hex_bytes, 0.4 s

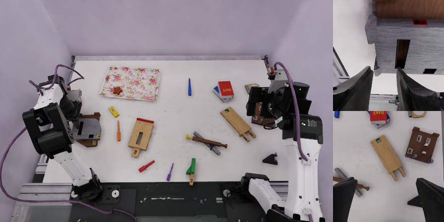R 341 658 434, 0 60 80, 100 0 1, 86. L -418 886 474, -4 100 6, 100 4 2, 37. Camera 952, 0 85 53, 100 0 0

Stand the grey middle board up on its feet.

8008008008008008000177DD8058807FF7EC80893E
